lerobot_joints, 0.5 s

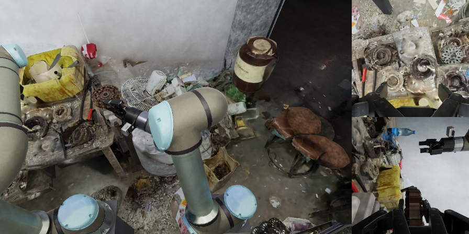R joints 114 -57 126 -247 -55 90, 426 219 252, 52 86 -1, 1 1 100, 35. L joints 113 -87 91 -99 -92 18, 440 608 301, 8 1 -100, -11 99 0, 87. Camera -161 -45 1002, 56 -3 -83, -6 -100 0
{"right_j1.pos": 114.0, "right_j2.pos": -57.5, "right_j3.pos": 125.8, "right_j4.pos": -247.4, "right_j5.pos": -55.4, "right_j6.pos": 90.0, "right_grip.pos": 40, "left_j1.pos": 113.3, "left_j2.pos": -87.1, "left_j3.pos": 90.9, "left_j4.pos": -98.8, "left_j5.pos": -92.0, "left_j6.pos": 17.8, "left_grip.pos": 99}

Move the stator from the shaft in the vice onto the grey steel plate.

{"right_j1.pos": 123.5, "right_j2.pos": -60.7, "right_j3.pos": 123.7, "right_j4.pos": -242.8, "right_j5.pos": -64.8, "right_j6.pos": 90.1, "right_grip.pos": 1, "left_j1.pos": 113.3, "left_j2.pos": -87.1, "left_j3.pos": 90.9, "left_j4.pos": -98.8, "left_j5.pos": -92.0, "left_j6.pos": 17.8, "left_grip.pos": 100}
